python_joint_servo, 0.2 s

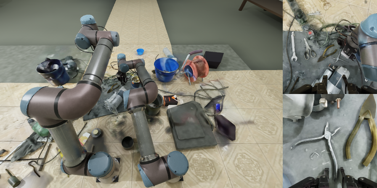R joints 106 -23 29 -90 -85 40, 778 173 24, -13 5 -99, 41 91 0, 23. L joints 84 -72 64 -89 -93 -196, 656 256 384, 11 -7 -99, 18 -98 9, 30. Camera -124 -8 948, 63 -1 -77, -1 -100 0
right.servo_j([1.842, -0.407, 0.507, -1.562, -1.475, 0.698])
right.gripper.move(0.023)
left.servo_j([1.470, -1.265, 1.120, -1.554, -1.629, -3.425])
left.gripper.move(0.030)

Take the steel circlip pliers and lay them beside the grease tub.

right.servo_j([1.843, -0.415, 0.493, -1.538, -1.475, 0.698])
right.gripper.move(0.024)
